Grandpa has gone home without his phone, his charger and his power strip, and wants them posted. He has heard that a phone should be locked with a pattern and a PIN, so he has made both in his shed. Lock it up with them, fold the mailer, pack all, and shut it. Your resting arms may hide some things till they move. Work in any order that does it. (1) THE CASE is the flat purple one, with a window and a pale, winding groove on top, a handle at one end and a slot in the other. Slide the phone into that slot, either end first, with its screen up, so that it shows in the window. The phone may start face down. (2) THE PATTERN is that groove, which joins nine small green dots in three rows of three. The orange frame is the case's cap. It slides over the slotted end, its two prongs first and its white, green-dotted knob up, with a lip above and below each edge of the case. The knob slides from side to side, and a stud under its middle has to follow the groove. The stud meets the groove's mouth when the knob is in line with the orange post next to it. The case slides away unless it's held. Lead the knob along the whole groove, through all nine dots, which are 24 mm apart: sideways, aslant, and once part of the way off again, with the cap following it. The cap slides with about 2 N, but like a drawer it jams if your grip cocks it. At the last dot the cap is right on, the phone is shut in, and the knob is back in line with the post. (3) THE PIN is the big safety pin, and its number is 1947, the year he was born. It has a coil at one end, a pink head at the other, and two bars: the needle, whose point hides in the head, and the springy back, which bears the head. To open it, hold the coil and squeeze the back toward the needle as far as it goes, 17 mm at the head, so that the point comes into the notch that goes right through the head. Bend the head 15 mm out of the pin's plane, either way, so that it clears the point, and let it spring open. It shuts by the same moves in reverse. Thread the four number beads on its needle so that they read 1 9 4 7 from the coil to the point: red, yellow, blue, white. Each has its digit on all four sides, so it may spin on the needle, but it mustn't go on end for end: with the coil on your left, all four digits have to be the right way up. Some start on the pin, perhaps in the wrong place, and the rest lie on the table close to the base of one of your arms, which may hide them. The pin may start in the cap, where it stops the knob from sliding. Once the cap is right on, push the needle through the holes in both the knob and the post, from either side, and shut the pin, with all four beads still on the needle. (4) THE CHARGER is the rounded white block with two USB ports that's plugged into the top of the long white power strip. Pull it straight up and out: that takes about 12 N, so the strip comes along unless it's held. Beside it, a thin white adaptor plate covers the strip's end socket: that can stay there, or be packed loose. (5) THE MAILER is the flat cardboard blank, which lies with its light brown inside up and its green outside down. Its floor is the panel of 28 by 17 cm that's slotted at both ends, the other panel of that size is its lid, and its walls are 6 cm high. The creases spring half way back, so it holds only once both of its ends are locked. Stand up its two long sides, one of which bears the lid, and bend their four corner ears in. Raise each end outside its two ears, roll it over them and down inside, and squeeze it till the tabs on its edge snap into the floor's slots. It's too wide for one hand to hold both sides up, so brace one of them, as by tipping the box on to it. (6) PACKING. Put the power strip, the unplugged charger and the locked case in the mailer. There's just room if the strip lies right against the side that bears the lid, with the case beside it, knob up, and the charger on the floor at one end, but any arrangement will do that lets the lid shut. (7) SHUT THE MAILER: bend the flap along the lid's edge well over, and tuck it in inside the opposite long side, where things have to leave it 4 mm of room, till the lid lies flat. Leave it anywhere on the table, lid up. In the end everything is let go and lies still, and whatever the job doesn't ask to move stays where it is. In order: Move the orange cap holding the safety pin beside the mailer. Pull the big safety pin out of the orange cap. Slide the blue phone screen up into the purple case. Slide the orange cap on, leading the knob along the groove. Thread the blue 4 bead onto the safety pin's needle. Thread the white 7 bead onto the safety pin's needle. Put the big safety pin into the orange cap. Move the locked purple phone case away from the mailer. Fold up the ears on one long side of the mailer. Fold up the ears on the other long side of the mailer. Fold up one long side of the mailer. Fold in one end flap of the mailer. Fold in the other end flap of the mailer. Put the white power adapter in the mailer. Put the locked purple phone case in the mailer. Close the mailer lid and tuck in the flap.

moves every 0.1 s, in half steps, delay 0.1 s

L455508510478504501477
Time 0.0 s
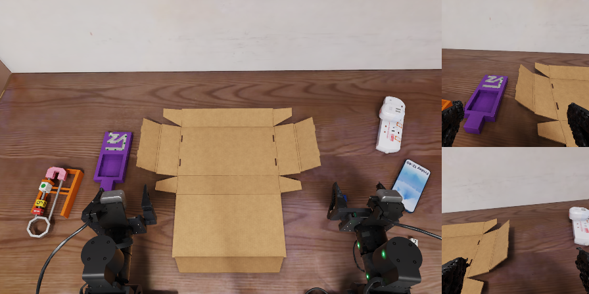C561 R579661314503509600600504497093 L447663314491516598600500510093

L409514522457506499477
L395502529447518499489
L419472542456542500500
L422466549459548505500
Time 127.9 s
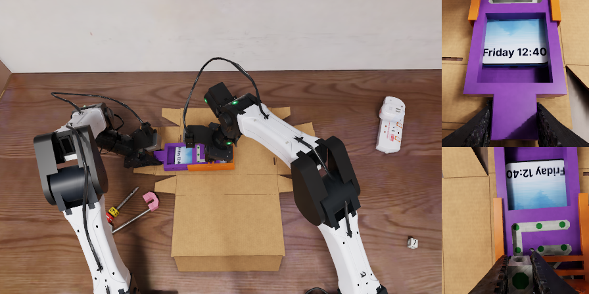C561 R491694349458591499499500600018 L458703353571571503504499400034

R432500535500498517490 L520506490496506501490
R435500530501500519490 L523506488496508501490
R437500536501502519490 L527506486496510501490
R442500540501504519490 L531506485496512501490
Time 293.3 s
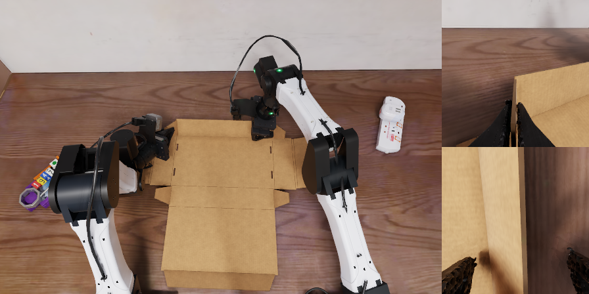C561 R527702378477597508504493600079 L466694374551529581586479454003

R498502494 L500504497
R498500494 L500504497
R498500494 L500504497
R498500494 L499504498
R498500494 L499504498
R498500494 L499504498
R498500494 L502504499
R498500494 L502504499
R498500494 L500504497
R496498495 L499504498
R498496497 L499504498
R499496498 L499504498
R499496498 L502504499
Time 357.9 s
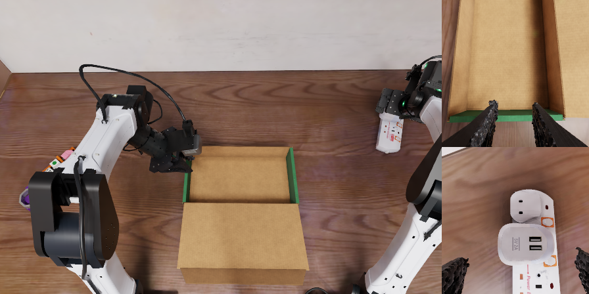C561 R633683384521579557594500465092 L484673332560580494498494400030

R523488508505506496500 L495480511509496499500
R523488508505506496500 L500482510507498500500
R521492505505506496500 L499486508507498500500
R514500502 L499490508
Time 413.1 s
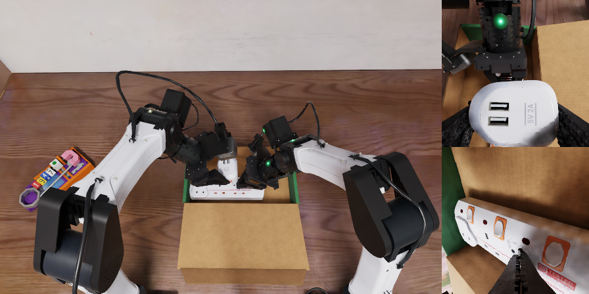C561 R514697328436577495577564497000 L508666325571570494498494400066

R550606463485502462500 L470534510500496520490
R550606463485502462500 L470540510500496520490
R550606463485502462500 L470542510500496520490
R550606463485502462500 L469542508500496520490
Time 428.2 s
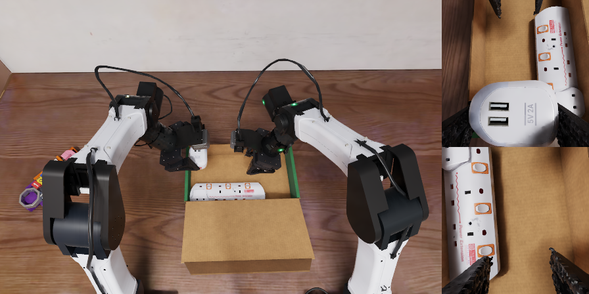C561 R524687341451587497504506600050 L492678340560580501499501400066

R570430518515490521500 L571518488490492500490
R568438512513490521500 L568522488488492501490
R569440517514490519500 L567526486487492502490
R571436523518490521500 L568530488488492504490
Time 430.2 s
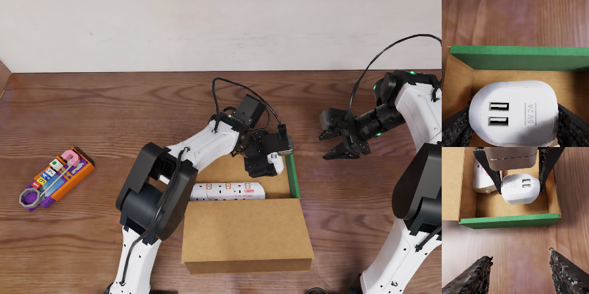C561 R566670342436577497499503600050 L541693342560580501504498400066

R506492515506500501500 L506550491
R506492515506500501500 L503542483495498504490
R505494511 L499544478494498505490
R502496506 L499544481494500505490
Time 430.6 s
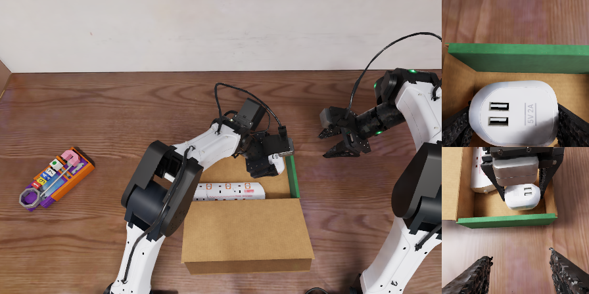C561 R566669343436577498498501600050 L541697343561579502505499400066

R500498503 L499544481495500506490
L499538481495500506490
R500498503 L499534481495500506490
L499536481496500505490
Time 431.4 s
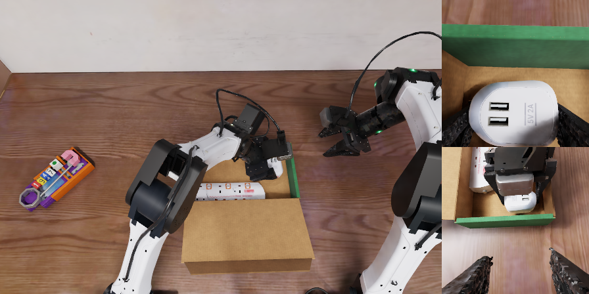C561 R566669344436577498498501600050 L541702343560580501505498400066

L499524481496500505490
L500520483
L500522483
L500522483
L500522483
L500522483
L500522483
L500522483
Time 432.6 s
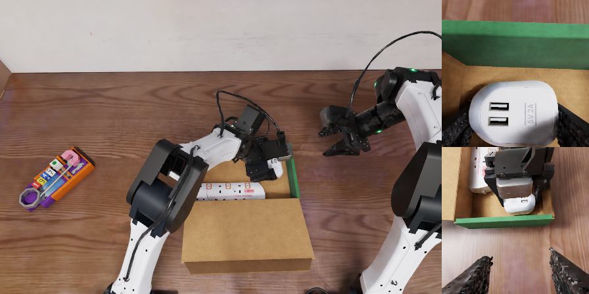C561 R566669344436577499498500600050 L541703343560580502506498400066

L495504489496500505507
L494502492496500505505
L493494500
L485474503
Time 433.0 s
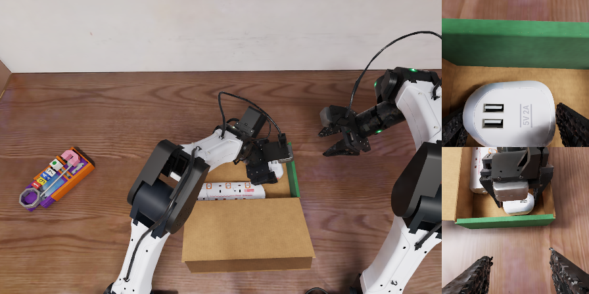C561 R566669344436577499498500600050 L542703342559581501505497400072

L481456504
L473424507
L468394511
L453362524511496495500
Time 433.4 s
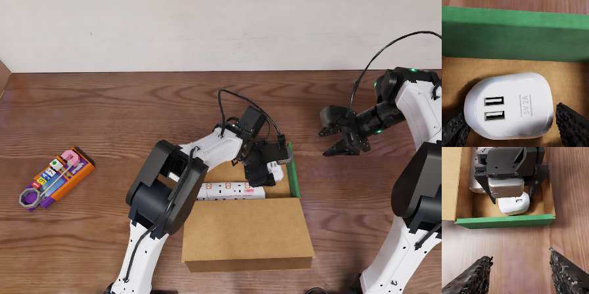C561 R566669344436577499498500600050 L538701337554584494506489401072

L444338538516494491500
L462362540519496489500
L457396536519494489500
L439434522512492493500
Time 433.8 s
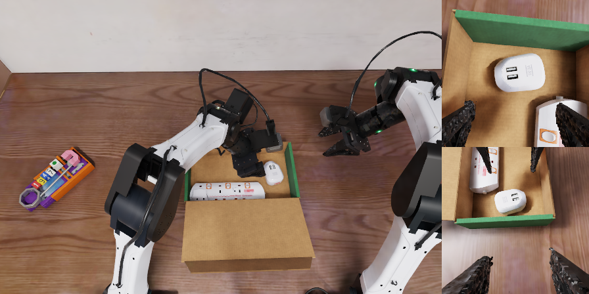C561 R566669344436577499498500600050 L530686341555583499510492401072

L417450511506488498500
L433456507506492498500
L435458505506492498500
L425464503506490501500
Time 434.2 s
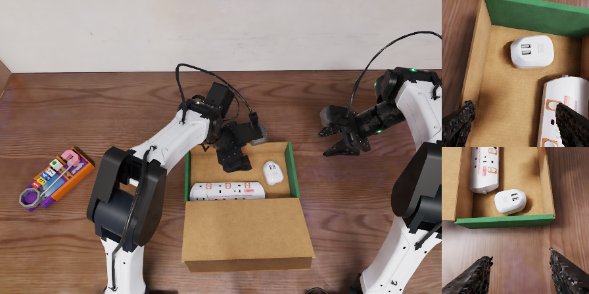C561 R566669344436577499498500600050 L519684343554584502516492402072

L411466500504486502500
L430464506507490500500
L432464505507490500500
L424468501507490502500
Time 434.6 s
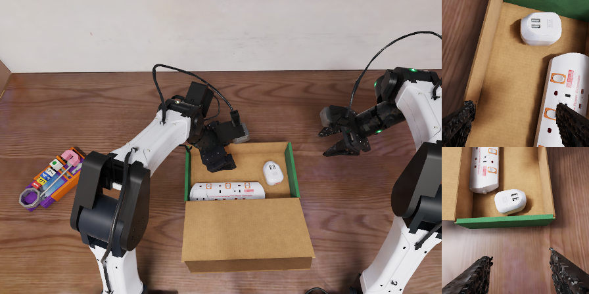C561 R566669344436577499498500600050 L508683343553585505523491403072

L407470501505486504500
L429468505507490502500
L431470503507490502500
L424470501505490504500
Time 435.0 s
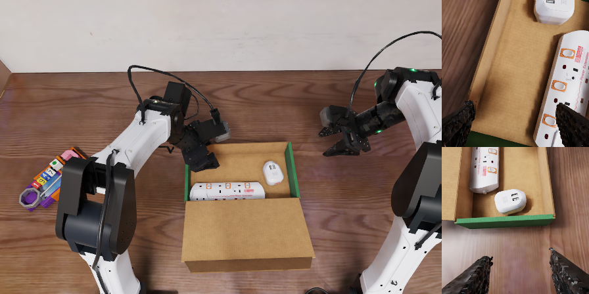C561 R566669344436577499498500600050 L497683344551586508531491405072

L410472499504488505500
L431470503508490504500
L432472502508492504500
L423472499505490504500
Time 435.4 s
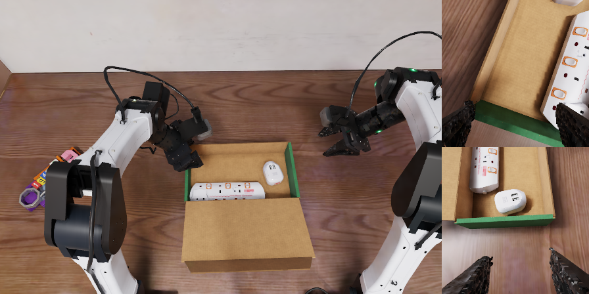C561 R566669344436577499498500600050 L485682344548587510538490408072

L408472500505486504500
L430472502508490504500
L433470499508492504500
L426472497506490505500
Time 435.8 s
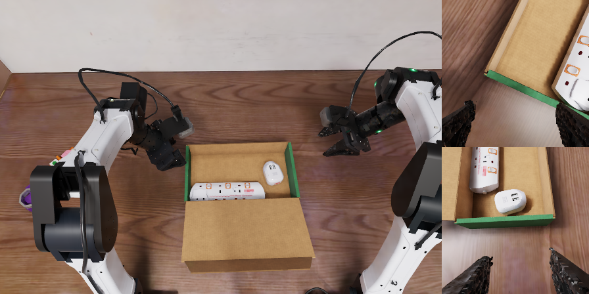C561 R566669344436577499498500600050 L474682345545588512545489411072

L410472499506488505500
L430470502508490507500
L431468503508492507500
L423466507508490507500
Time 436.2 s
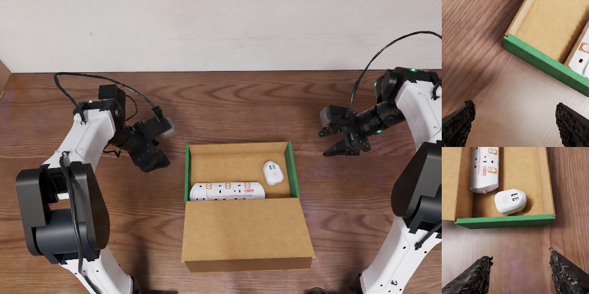C561 R566669344436577499498500600050 L462683344542590513551488415072

L409464512510488507500
L427466516512492506500
L429470515510492507500
L422474512508490507500
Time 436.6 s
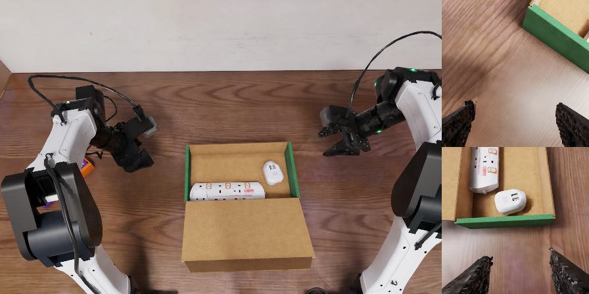C561 R566669344436577499498500600050 L451681345539590517557490419072

L406476514506486508500
L427480511503490508500
L430484509502492506500
L423482509503490508500
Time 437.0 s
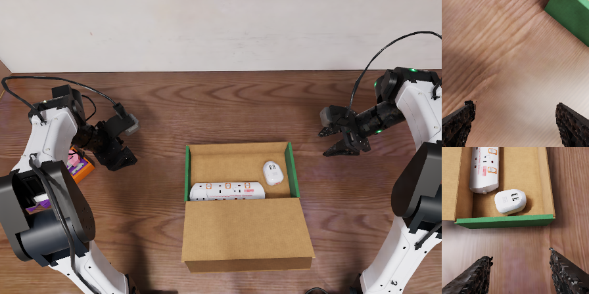C561 R566669344436577499498500600050 L440680345536591519563491423072

L404482511503486508500
L424482508503490508500
L426484507503492508500
L420482506503490508500
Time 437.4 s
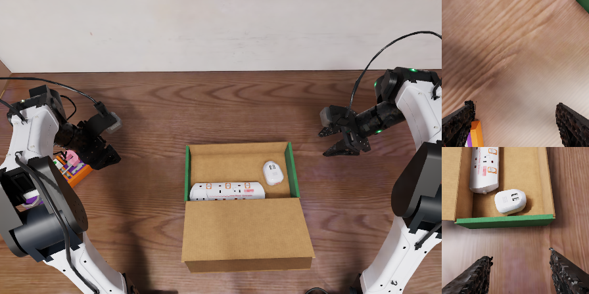C561 R566669344436577499498500600050 L428680346532592520569492428072

L404482508503488508500
L425484505503490508500
L426484504503490508500
L419482504501490509500
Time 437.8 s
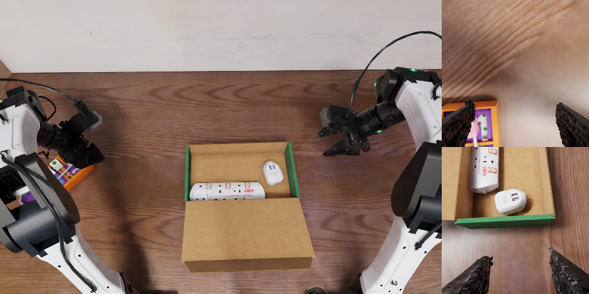C561 R566669344436577499498500600050 L416680347529593522574493433072

L406482507501486509500
L424484504503490508500
L426486500500490507500
L420486502500490507500
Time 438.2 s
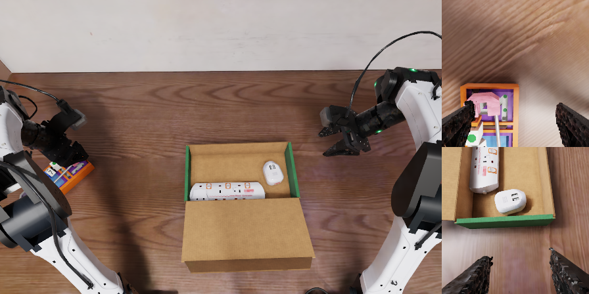C561 R566669344436577499498500600050 L405680347525594523579494438072

L406488504501488509500
L403500499500488507500
L413508496502492506500
L426510497502496506500
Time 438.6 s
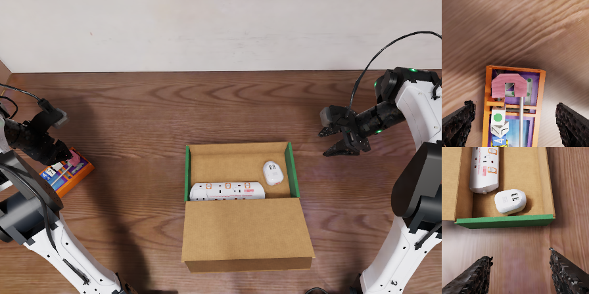C561 R566669344436577499498500600050 L392681348521595524583495444072

L448502496
L456500497
L462498498
L462500495
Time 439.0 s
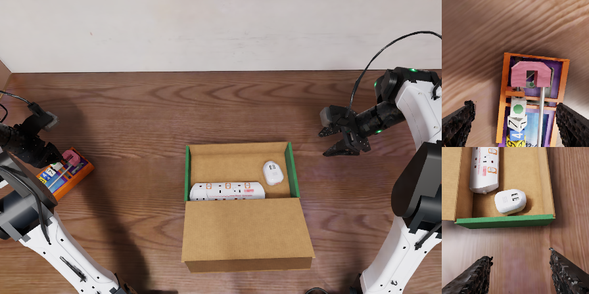C561 R566669344436577499498500600050 L386684349520595524583496445072

L465502493
L468498494
L469496495
L469496495
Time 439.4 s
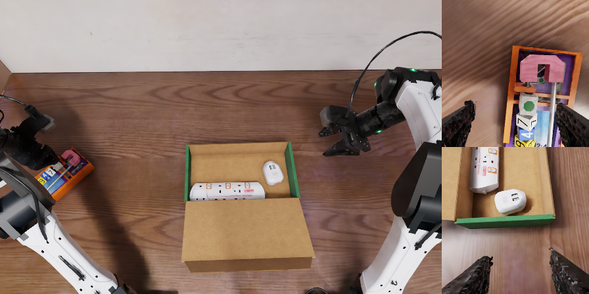C561 R566669344436577499498500600050 L383687348520595523583496445072

L469496495
L474496494
L479492495
L482488496
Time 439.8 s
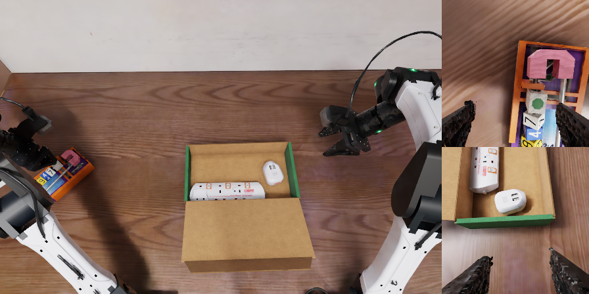C561 R566669344436577499498500600050 L381688348520595523583496444072

L482486496
L484486495
L485488493
L485488493
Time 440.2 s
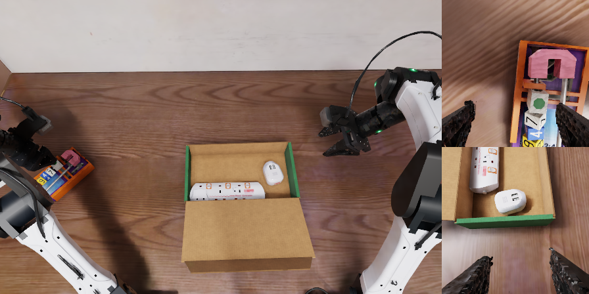C561 R566669344436577499498500600050 L380688348520595524583496444072

L485488493
L485488493
L485488493
L485488493
L488488497
L492492499
L496494501
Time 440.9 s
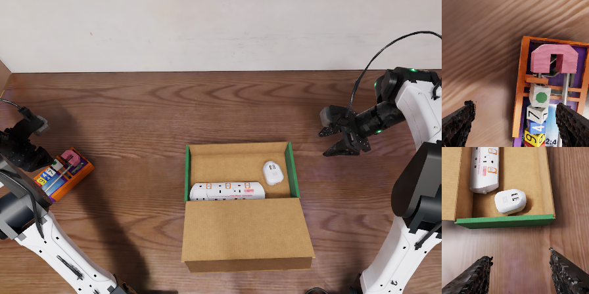C561 R566669344436577499498500600050 L379687348520595524583497445072

L497496500
L496496501
L497496500
L497496500
L497496500
L497496500
L497496500
L497496500
L497496500
L497496500
L497498500
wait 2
L505506494500504500463
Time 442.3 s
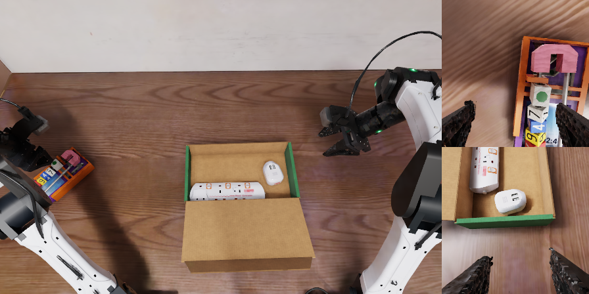C561 R566669344436577499498500600050 L379687348519595524583497444072

L512510489500506500463
L519516481499508498484
L515506487500506500500
L513488491504506502500
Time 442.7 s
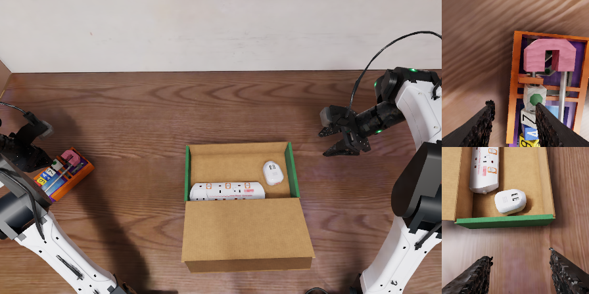C561 R566669344436577499498500600050 L381691346522595521581494442036

L513486491505506504500
L516490488504508502500
L518494487504508502500
L519496486504508502500
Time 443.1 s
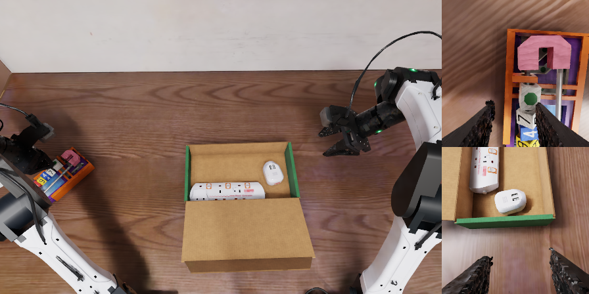C561 R566669344436577499498500600050 L381691345522595522580496440036

L519496489
L516496491
L514494495
L514494495
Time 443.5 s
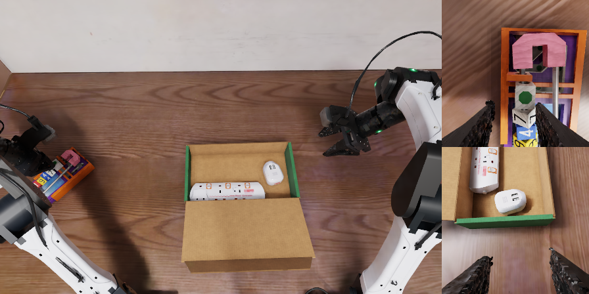C561 R566669344436577499498500600050 L382692344521595522579497438036

L514494495
L514494495
L514494495
L509492499
L501484504
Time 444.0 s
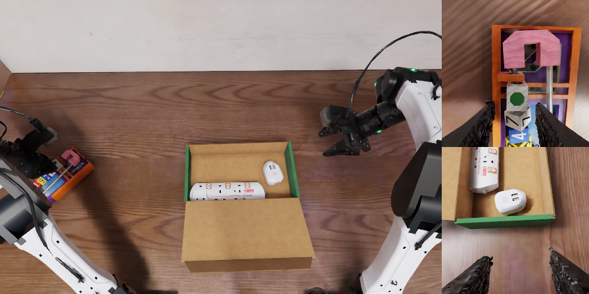C561 R566669344436577499498500600050 L384693342523595520578494438036

L499482506
L499482506
L499484506
L499484506
L499484506
L499484506
L498484507
L498484507
L498484507
L498484507
L498484507
L499484508
L499484508
L498484507
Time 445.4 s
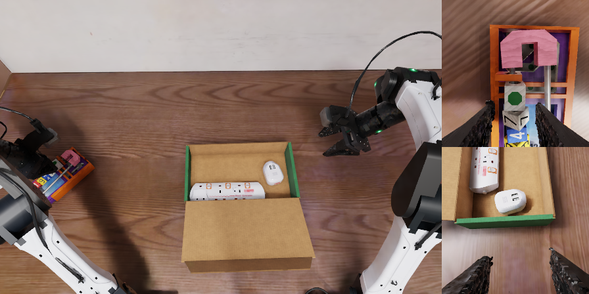C561 R566669344436577499498500600050 L384693342523595521578495438036

L498486507
L498486507
L499486506
L500494510
L505502514
L505506511
L510510510
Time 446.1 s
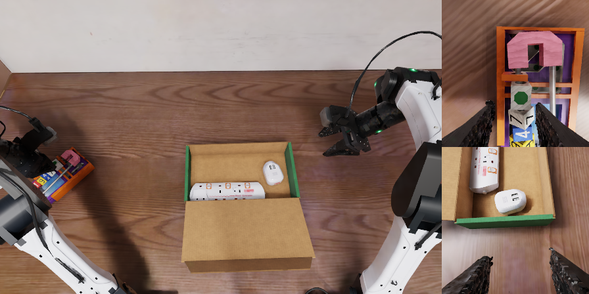C561 R566669344436577499498500600050 L383692343521595523578497438036

L511512512
L514516512500500497500
L515518511
L517520513502498496500
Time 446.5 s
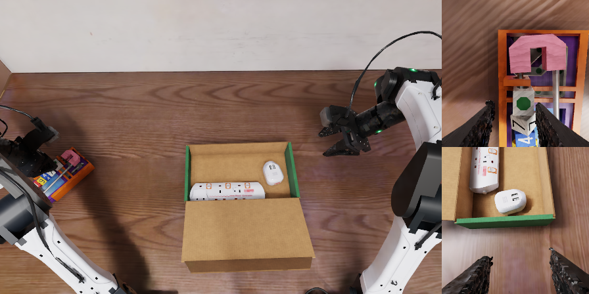C561 R566669344436577499498500600050 L383693344520595523577499437036

L517520513
L516516508499498496500
L513506508
L510504507
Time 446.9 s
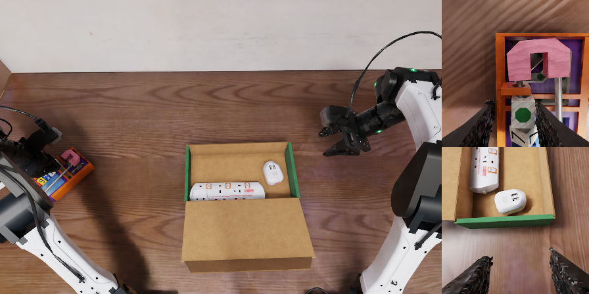C561 R566669344436577499498500600050 L384695345520595524577499436036

L509504506
L509504506
L509504506
L509506506
L509504506
L508504504
L508504504
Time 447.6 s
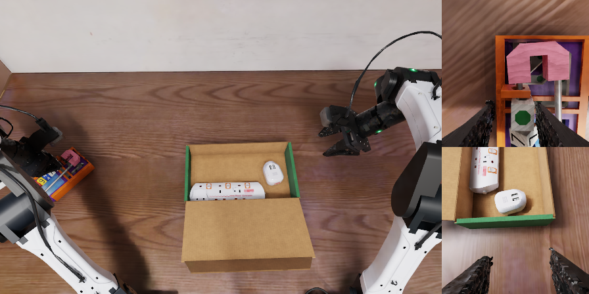C561 R566669344436577499498500600050 L384695346520595524577499437036

L507506502
L507504502
L508504504
L505504504
L505504504
L505504504
L505504504
L505504504
L505504504
L505504504
L505504504
L505504504
L505504504
L505504504
L504504502
L503504500
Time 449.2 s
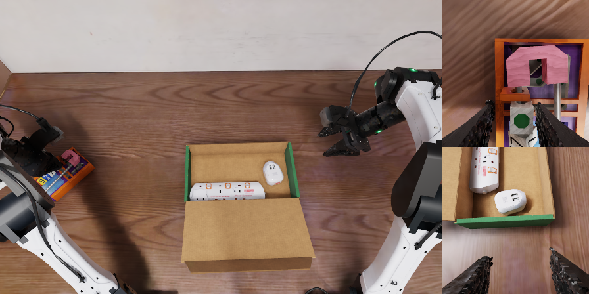C561 R566669344436577499498500600050 L385695346521595524578499437036

L500504500
L500504500
L504508502
L508512504
L508514504
L510512503
L507512502
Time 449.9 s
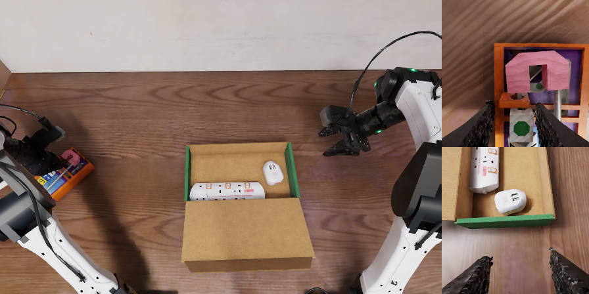C561 R566669344436577499498500600050 L386696347521595524578499437036

L504510499
L503510498
L503508498
L503508498
